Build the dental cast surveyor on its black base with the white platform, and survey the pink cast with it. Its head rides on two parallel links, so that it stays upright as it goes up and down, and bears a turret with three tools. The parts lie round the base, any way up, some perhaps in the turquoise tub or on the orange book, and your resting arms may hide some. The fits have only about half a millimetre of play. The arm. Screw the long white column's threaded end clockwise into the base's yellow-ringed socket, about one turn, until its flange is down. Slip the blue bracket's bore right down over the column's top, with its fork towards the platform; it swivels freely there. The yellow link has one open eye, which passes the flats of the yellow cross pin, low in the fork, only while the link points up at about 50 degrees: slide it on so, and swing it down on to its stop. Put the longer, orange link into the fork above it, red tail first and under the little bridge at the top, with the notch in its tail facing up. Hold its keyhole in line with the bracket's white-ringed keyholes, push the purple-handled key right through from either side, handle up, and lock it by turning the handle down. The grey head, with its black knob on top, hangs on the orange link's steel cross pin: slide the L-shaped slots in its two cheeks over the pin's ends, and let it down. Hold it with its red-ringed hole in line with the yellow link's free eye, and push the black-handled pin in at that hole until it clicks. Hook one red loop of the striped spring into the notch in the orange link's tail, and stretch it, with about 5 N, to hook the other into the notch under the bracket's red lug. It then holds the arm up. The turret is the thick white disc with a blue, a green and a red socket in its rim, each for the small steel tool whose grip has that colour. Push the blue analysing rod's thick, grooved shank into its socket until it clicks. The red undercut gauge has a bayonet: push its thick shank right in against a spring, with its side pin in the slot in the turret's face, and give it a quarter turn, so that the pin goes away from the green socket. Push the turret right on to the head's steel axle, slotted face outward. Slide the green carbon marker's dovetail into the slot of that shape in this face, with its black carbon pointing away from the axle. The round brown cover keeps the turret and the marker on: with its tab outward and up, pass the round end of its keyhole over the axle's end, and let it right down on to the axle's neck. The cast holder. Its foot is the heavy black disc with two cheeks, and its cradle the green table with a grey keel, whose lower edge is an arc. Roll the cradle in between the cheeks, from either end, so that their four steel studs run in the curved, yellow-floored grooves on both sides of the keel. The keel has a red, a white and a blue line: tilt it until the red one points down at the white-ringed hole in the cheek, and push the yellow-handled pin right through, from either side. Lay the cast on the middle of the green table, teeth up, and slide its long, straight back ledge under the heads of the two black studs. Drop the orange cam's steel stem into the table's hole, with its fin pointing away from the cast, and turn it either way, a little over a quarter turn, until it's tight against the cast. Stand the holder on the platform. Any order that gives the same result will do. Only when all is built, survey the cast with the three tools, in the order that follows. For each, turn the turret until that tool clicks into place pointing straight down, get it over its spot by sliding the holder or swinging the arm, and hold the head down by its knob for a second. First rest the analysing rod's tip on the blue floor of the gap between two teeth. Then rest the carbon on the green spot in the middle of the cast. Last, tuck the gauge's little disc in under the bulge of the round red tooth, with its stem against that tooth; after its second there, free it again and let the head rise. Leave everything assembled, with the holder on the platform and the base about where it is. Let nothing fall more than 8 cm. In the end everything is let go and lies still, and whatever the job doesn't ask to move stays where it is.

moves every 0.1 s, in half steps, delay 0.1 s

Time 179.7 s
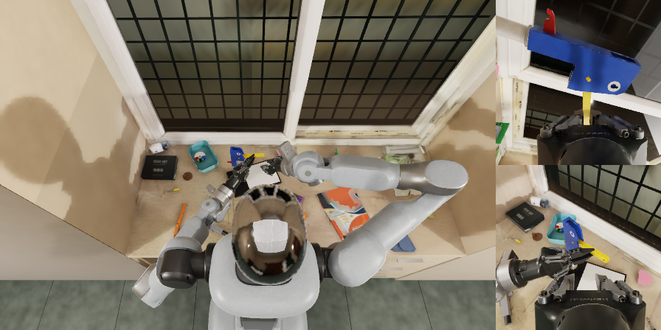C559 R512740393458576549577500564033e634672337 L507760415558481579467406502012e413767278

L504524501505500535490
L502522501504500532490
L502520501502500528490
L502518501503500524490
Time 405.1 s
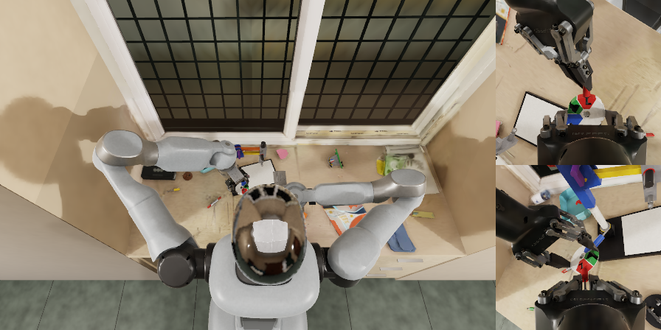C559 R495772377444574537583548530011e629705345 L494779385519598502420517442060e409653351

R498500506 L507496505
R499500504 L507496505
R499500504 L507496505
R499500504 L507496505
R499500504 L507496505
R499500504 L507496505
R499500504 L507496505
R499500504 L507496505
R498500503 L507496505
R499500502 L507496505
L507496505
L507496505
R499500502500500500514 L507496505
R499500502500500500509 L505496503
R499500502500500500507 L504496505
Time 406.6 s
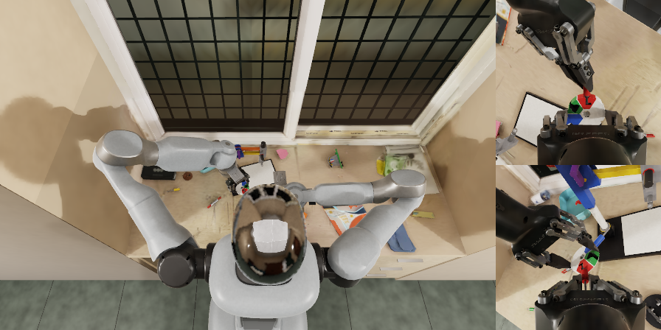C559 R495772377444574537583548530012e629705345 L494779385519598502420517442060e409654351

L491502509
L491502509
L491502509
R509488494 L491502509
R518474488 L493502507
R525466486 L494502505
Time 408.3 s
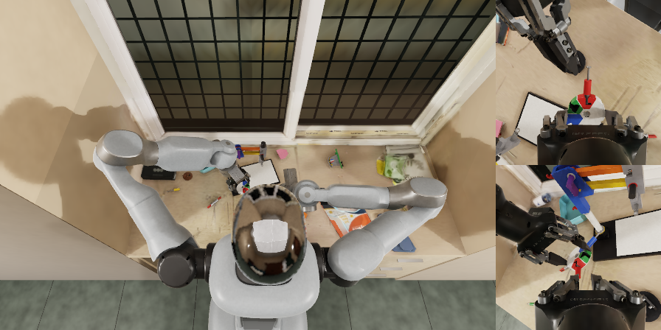C559 R505766377443573537582547533019e639700333 L495778385520598502421517441060e409654352

R568500533503494500500 L536500518496486492490
R568496533504492501500e533496425 L532498517496484492490
R570496529507490500500e531498421 L529498515492482490490
R576496534507490500500 L527498514492480487490
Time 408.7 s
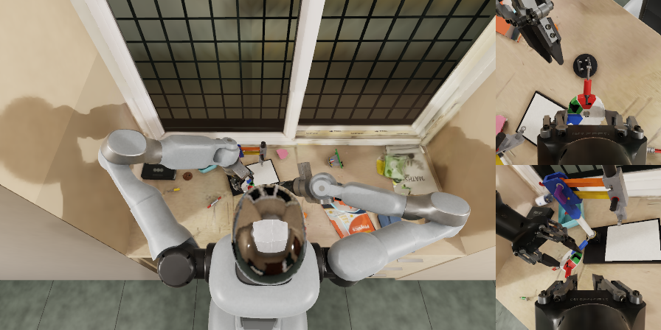C559 R518765381439572535578546541023e646697319 L501779388525597500429519432060e410657354

R548498522504494501500 L515498513496486492490
R550498526504494501505 L513498509496486492490
R557494523506486502505 L518498510494482491490
R577496537509486501500 L518500510492480490490
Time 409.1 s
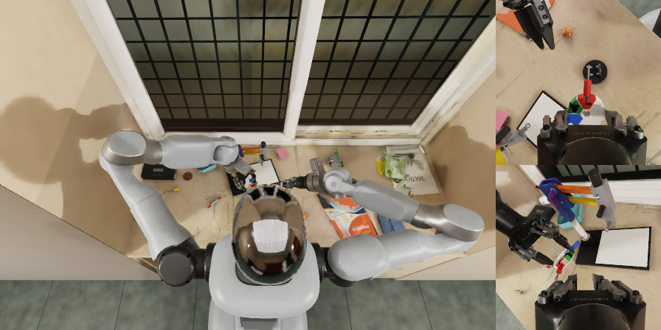C559 R528764385436570532574545550026e650696308 L504779389531595499439519423060e409660354

R550498526504492501500 L513498509496488492490
R550500526506492499500 L511498508496486492490
R557496527509482501500 L516496509494480488490
R577498537509482501500 L518498510492480487490
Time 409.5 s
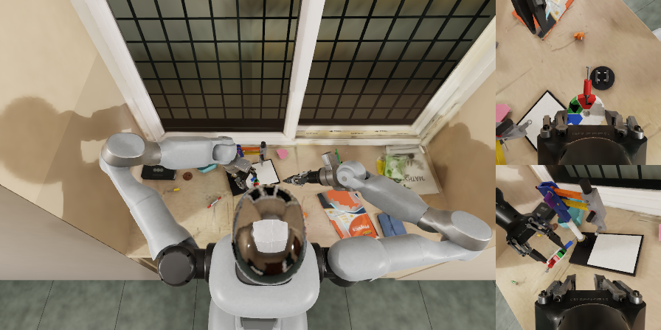C559 R538763389432567529568543560028e651695303 L506779391537593498449519416060e407663355

R552500527506492499500 L511498508496488492490
R547504530507490500500 L511496508494484491490
R551508531510476502500 L516496509492478487490
R557512537509482501500 L513500509492480490490
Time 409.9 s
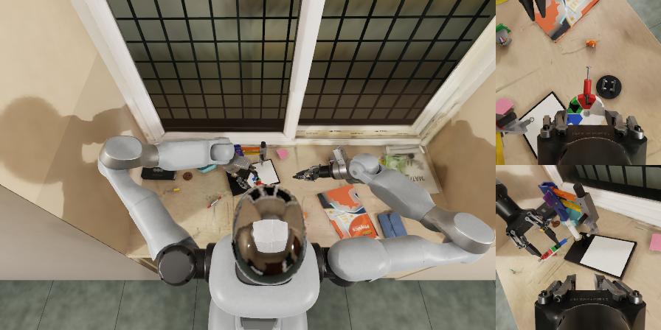C559 R549762393428565524559539571028e651694302 L508779392544590499462517409060e405666354

R518532537507488500500 L516498509491478489490
R480550535507488500500 L519496511489474485490
R475544519502490501500 L511498508494480488490
R470538511e486502544 L511498508494480488490
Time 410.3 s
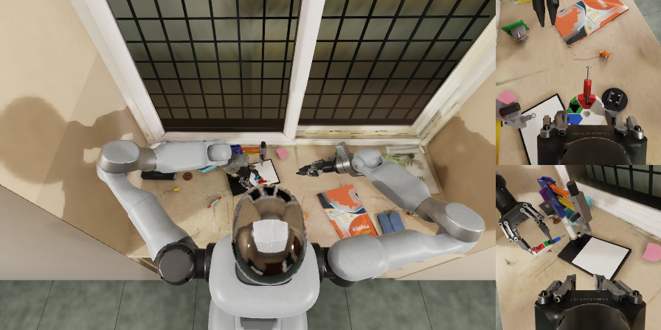C559 R551768400425563521551535579028e650696309 L510780393551586500478513403060e401671353

R459542513e485504546 L519496508489472485490
R468530504 L519500508487468484490
R488512499 L519498508487470484490
L520496507487470484490
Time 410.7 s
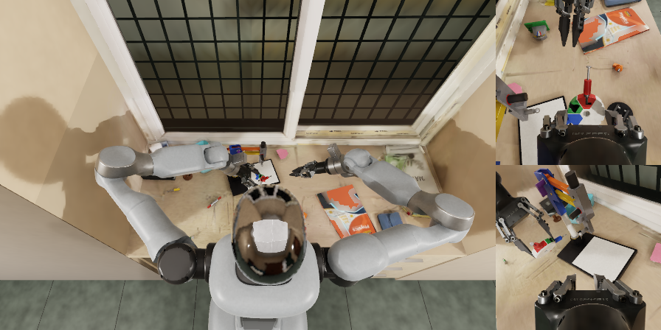C559 R545774401425563519550535579028e647697316 L513780395558581504497507400060e398676351

L519496508488468482490
L518498505488468482490
L518498505487468481490
L523496506487470481490
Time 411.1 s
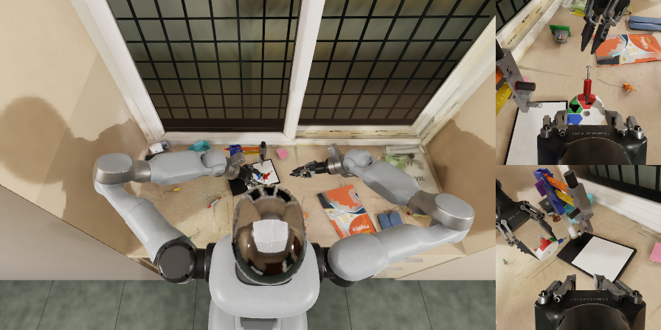C559 R545774402425563520550535579028e647697316 L516780397566574512523495403060e394683349

L520496507487470484490e495512497
Re498488506 L520496507487470484490e498508499
Re498486506 L518496505488470482490
L518500505488468482490
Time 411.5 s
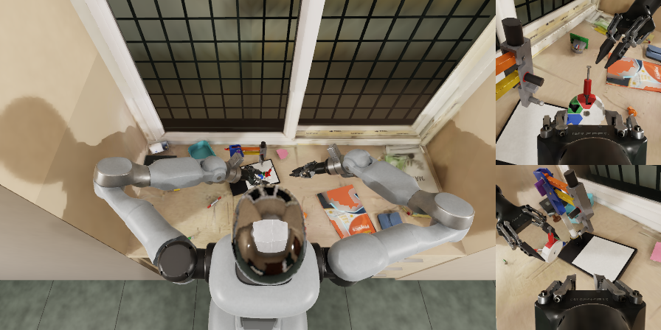C559 R545775401425563519550536579028e647696316 L519780398571568520541484410060e393687348

L520498507487468484490e505508506
L523494506487470484490e511498512
L521496505487470484490
L521500505488470482490
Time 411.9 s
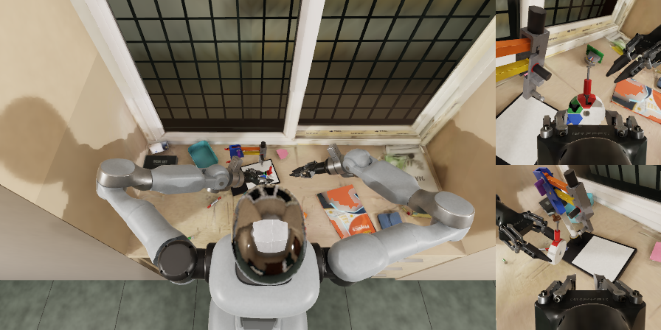C559 R545775401425563519550536579028e647695317 L522781400573561532560468427060e394690349

L524498504488470482490e521506519
L524496507485468482490e528496527
L524496507487470484490
L524500507487470484490
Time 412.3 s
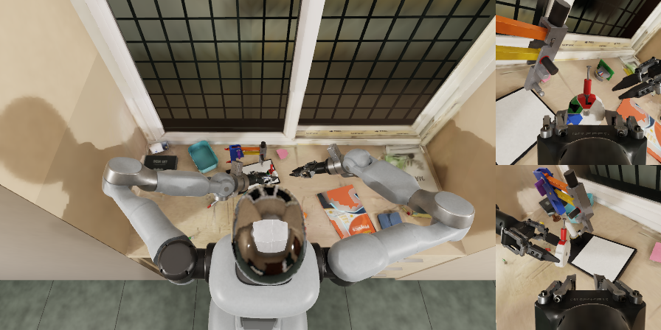C559 R545775402425563519550535579028e647695317 L526781402571556542569455444060e396692352

Re498488506 L529500508487470484490e537510531
Re498486506 L534496511488470482490e549502539
L532498510489472485490
L520502507491482491490
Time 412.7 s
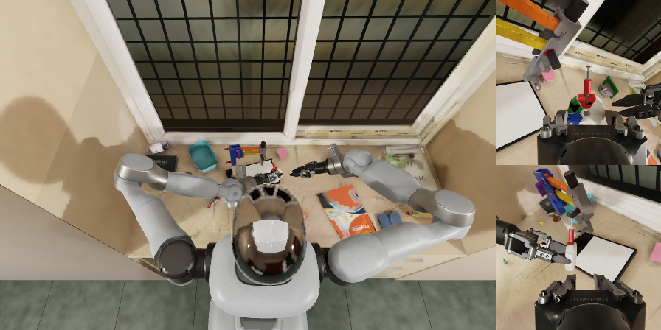C559 R545775402425563519550535579028e647693318 L532781404566552554573440468060e404695358

L520498507496492495490e531490522
L517496514499492494490e534480524
L518494510500494497490
L511498508498494499490
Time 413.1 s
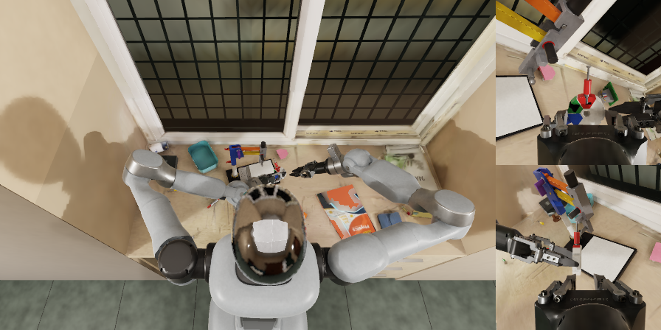C559 R545775402425563519550535579028e647693318 L535782405564551557573436475060e410695362

L513496509
L513498509500496497490
L513498509498494496490e524490514
L510496507500494497490e524484514
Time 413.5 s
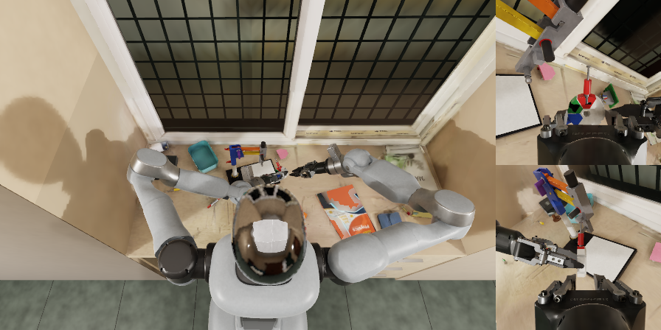C559 R545775402425563519550535579028e647693318 L537782406563551558573435478060e413696363

L505494506
Re499490504
Re499490504
hold
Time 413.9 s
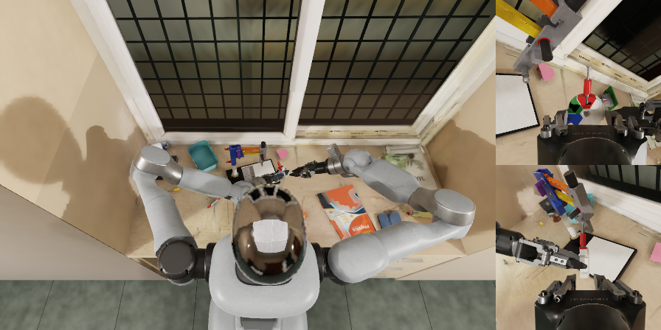C559 R545775402425563520550536579028e647693318 L539782406562551560573434480060e416694365

hold
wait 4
R492508501
R485514504499498502500
R484514501
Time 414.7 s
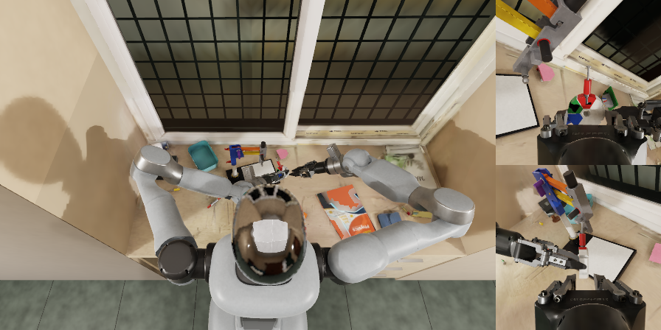C559 R544775402425563520550535579028e647692319 L539782407562550560573434480060e416694365

R488512499
R490510500
R490510500
R490510500
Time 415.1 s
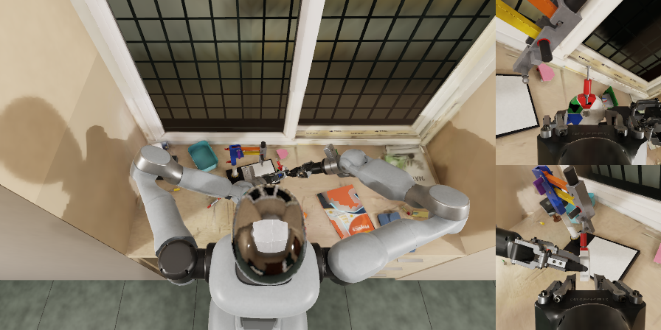C559 R542777403424563519549536579028e645693322 L539782407562550560573434480060e416694365

R491512499
R491512499
R496508499
hold
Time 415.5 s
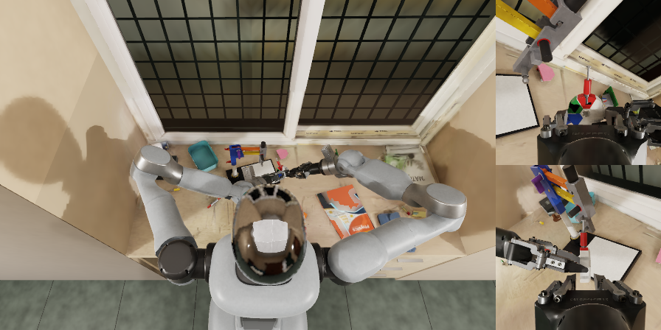C559 R540779403424563519549536579028e645694323 L539782407562550560573434480060e416694365

hold
hold
hold
R498500499500500500472
R498500499500500500472
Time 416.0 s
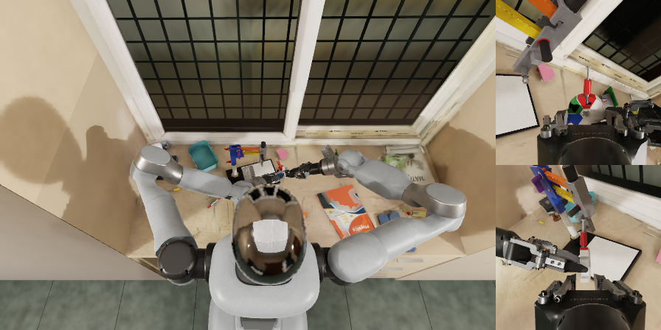C559 R540779403424563519549536579023e645694324 L539782407562550560573434480060e416694365

R500500500500500500482
R498500499500500500485
R498500499500500500485
R498500499500500500485
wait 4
L501500498500500500514
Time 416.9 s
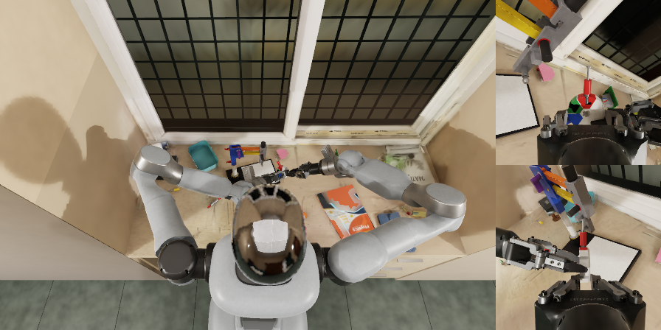C559 R540779403425563519550536579016e645694324 L539782407562550560573434480060e416694365

L501500498500500500511
L500500500500500500509
hold
hold
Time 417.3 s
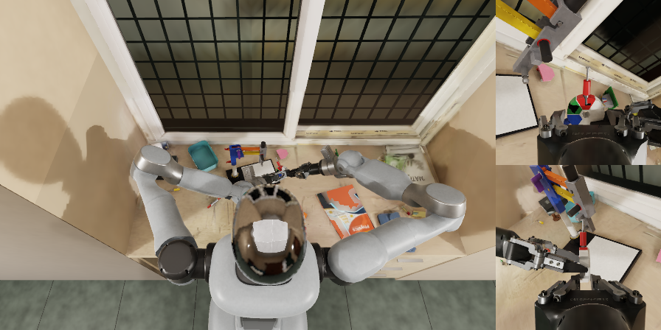C559 R540779403425563519550536579016e645694324 L539782407562550560573434480069e416694365

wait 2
L488488486
L473478472
L468472463
L467474460
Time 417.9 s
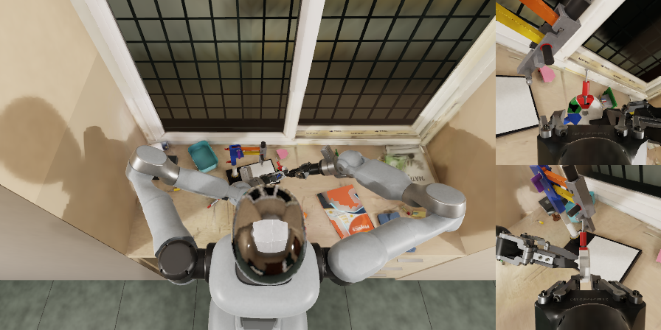C559 R540779403425563519550536579016e645694324 L535779404562550560573434480069e413692363

L481482475
L494496488
hold
hold
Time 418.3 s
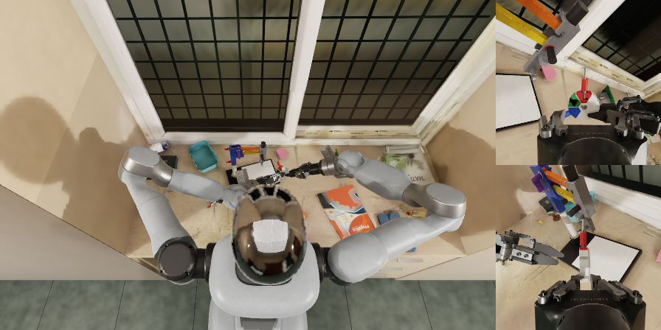C559 R540779403425563519550536579016e645694324 L532776400562550560573434480069e409689361

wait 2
L476488496500502500494
L455476495500504500494
R486502500502492497490 L442468489503506502489
R471506499506486495490 L442466482504508505492
R465506498508486496490 L450472480502508504495
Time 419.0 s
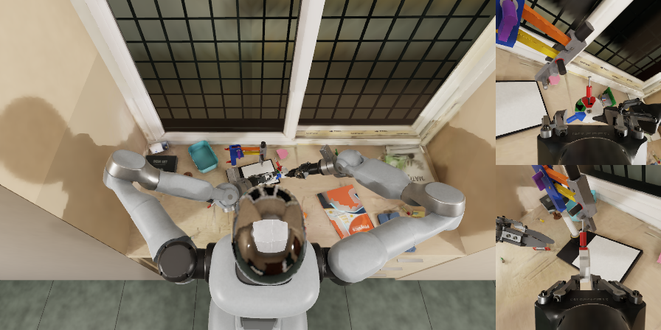C559 R538780403425564517548534581016e644694325 L523771399563550559573436477061e399684353

R473506496508484496490 L450468480503510502491e436484431
R476508496509480494490 L443470477504512505492e431486417
R475506497510478492490 L440466478505512506494
R478506497510478492490 L442464479507514507492
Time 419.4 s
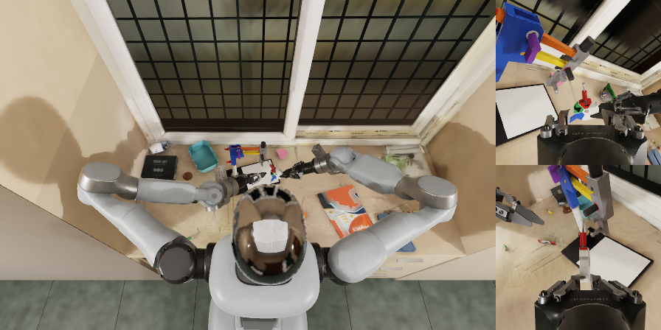C559 R533781401426566512538527589016e641693331 L511765395566551555573439469051e385680338

R481506496510480492490 L442464479507516507493
R482506497510480492490 L441464480507516507495
R487502498505488496490 L465478488504510505500
R488502499506486495490e489506516 L465476490505512506492
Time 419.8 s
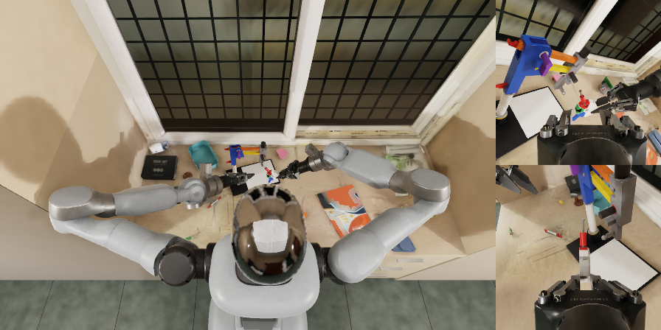C559 R529782400428569506526519595016e637692336 L499758392568552551573445459045e374680317

R487506498510478492490e485504521 L453468484509522511493
R480504498509480494490 L450468492509518509495
R480506498510478490490 L451468497510520510500
R478506500514474488490 L446466497512526514500
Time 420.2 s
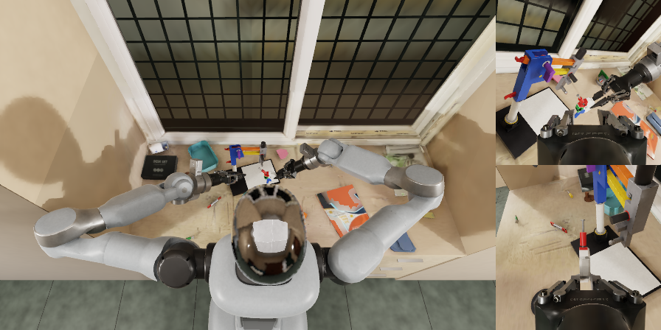C559 R527783399430572501516513598016e635693340 L492753389571554545570452448038e370684303

R473502503516470487490 L450464509516526516500
R478506504516470484490 L458468515516526516500
R477504516516472484490 L469474517514528515500
R474502526516474484490e457494541 L473478525514528515500
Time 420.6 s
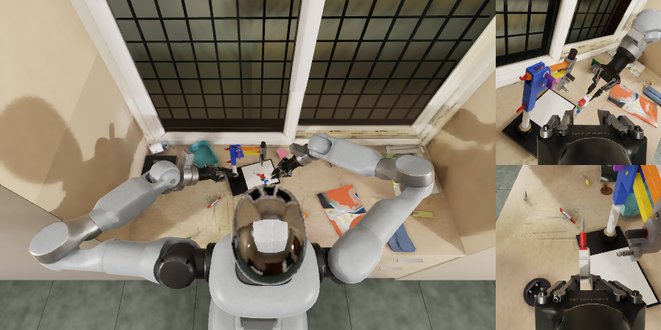C559 R522785399440580496494501600016e628690348 L483747389573559534560467427038e368688296

R482500543510486490490e462506534 L487484530513530516500
R484498555 L494488537513528516500
R495502538 L507492546514528515500
R499502516 L515498552514530515500
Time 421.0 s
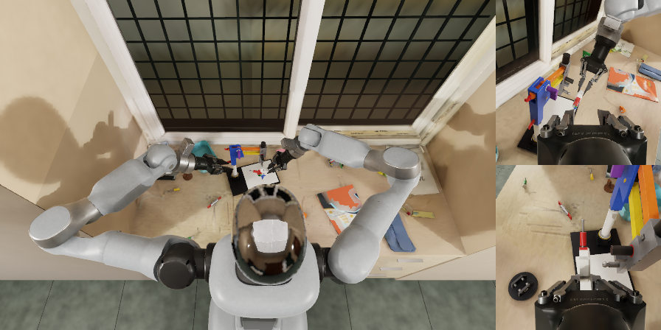C559 R519785407445583495485496599016e621689354 L481744394573564524546481413038e371679306

L526506557513528516500
L533512562513524516500e559422597
L527510546509518511500e548442570
L526514543506512509500
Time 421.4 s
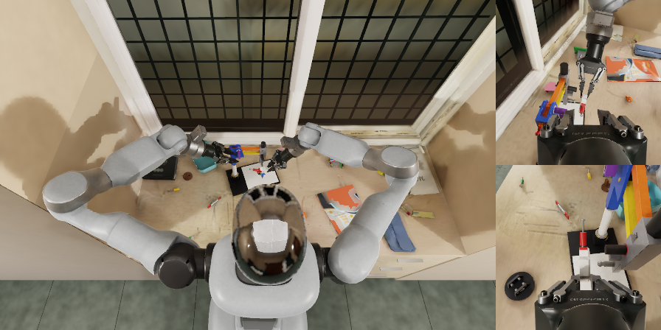C559 R519785408445583495485496599016e620690355 L488745405570570516529494404038e380666324

L536520550507514507500
L548520553507516507500
L547522555505512506500
L548524550505510506500
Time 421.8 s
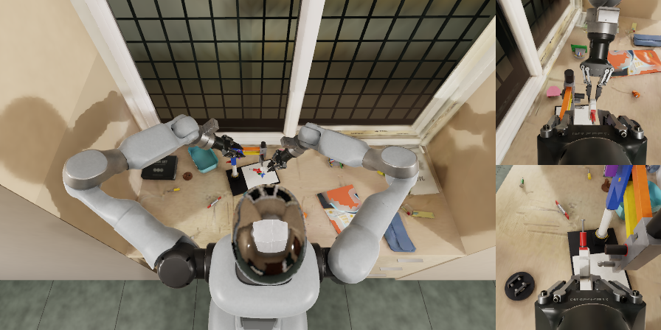C559 R519785408445583495485496599016e620690355 L496749414567573512519499402038e391660337

L549526549505510506500
L530514531502506504500
L527516524
L533522526502500501500
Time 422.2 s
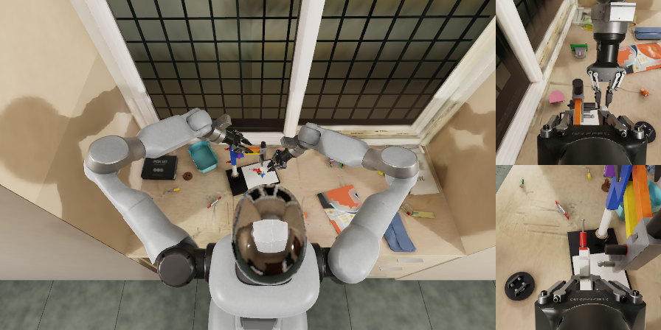C559 R519785408445583495485496599016e620690355 L504753422566575511514502401038e401660348

L538526522
L530518521500502500500
L515510513
L514510508
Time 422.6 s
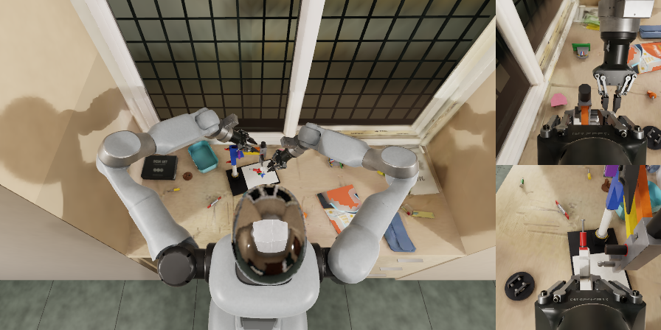C559 R519785408445583495485496599016e620690355 L510757426565575510513503401038e406662353

L515512503
L516514501
L513510502
L512508504
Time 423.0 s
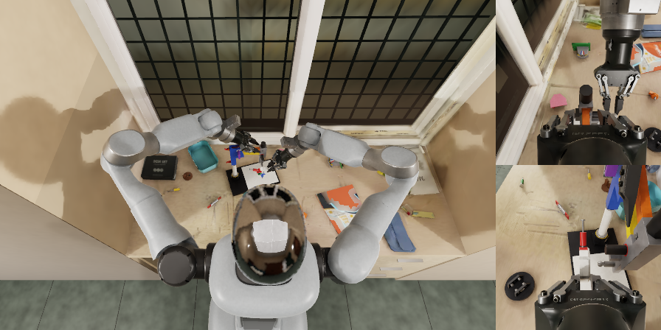C559 R519785408445583495485496599016e620690355 L512760426565575510512503401038e408663355

L513508502
L512508504
L513508502
L509504501
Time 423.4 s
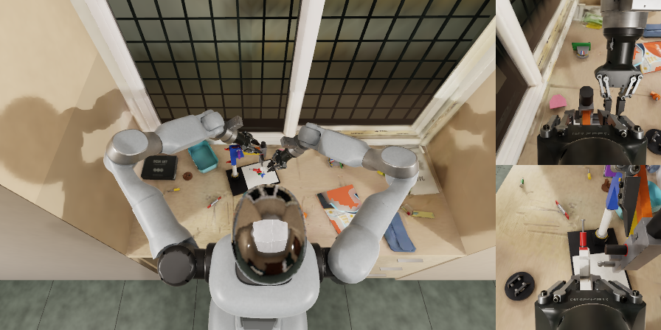C559 R519785408445583495485496599016e620690355 L514762427565575510512503401038e410664357

L504500501
L503498502
L503498502
L504498501
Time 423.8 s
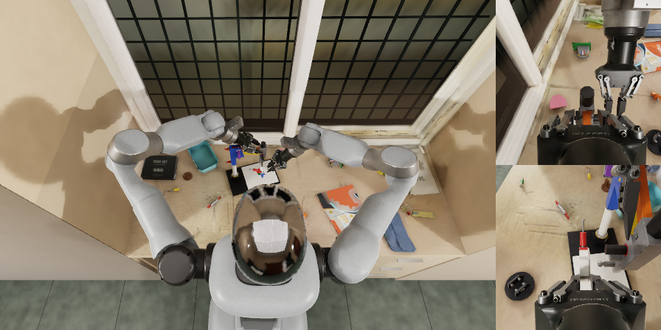C559 R519785408445583495485496599016e620690355 L514762427565575510513503401038e410665357

L504498498
L504500498
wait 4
L507506500498500496500
L511512498496502495500
L507514500496502495500
L505510503
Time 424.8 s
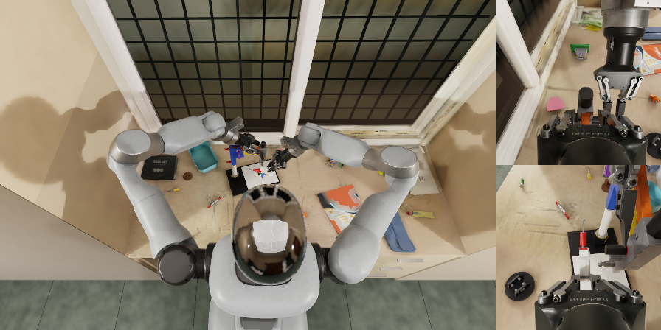C559 R519785408445583495485496599016e620690355 L516764426567574508512501401038e411666358

L505510503
L508510503
L508510503
L505510503
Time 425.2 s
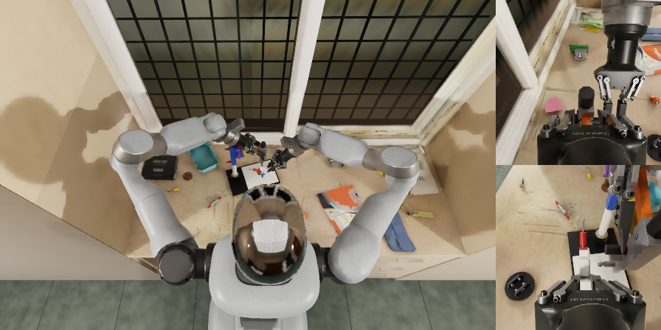C559 R519785408445583495485496599016e620690355 L517766427568573508511500401038e412668359

L503506502
hold
hold
hold
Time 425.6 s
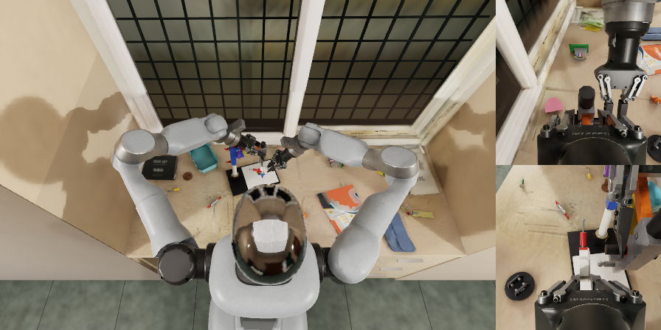C559 R519785408445583495485496599016e620690355 L518767427568573508511500401038e412668360

L499498502500498500462
L500498500500498500462
L500500497499500502474
L500500497499500502476
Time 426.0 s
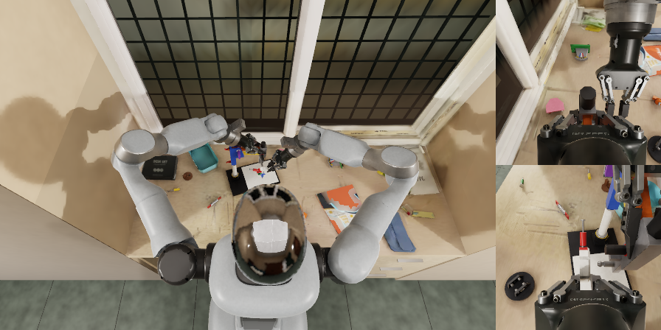C559 R519785408445583495485496599016e620690355 L518767427568573509512500401025e413668360

L498500499500500500476
L498500499500500500476
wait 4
R499500504499500502490
R499500509495500504490
R498500510
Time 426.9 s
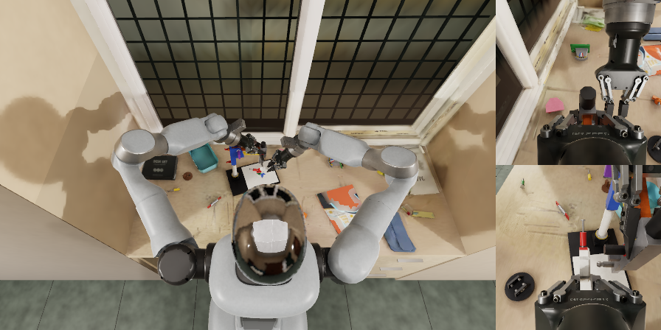C559 R519785408444583494485497599016e619690356 L518767427568573509512500401025e413668360

R498502513496500502490
R496500512
R498500513496500502490
R498500506
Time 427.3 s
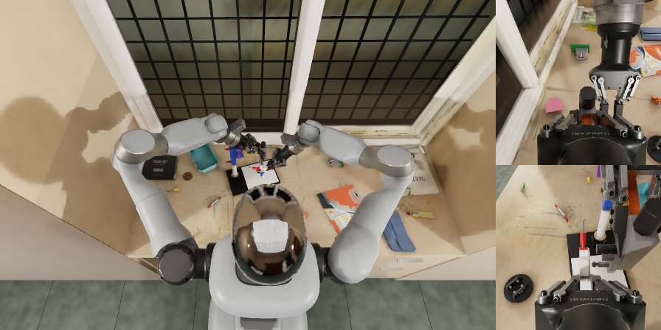C559 R518785410443582492485499599016e617691357 L518767427568573509512500401025e413668360

R501502506
R502500501
hold
hold
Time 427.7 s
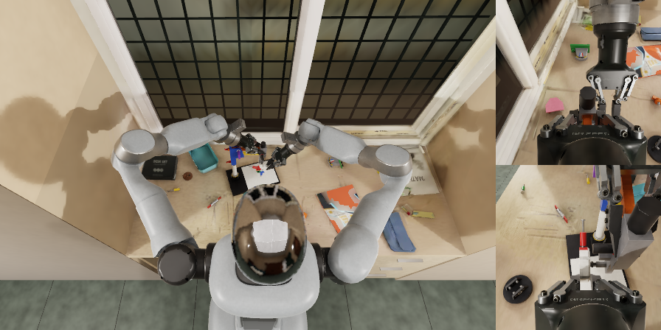C559 R518785411442581491485500599016e617691358 L518767427568573509512500401025e412668360

hold
R500498497
R501498496498502499490
hold
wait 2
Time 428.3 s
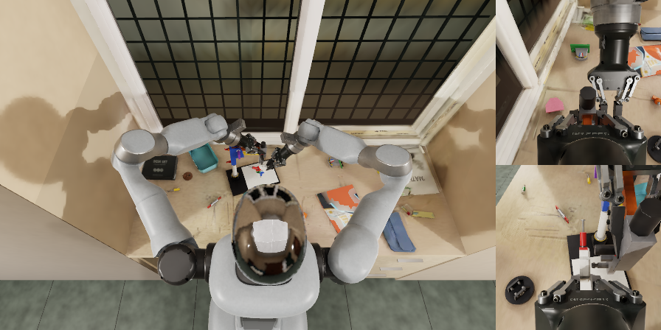C559 R518785410443581491485501599016e617691358 L518767427568573509512500401025e412668360

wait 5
R500498503501500498490
R500498503
R499500504
R499502504
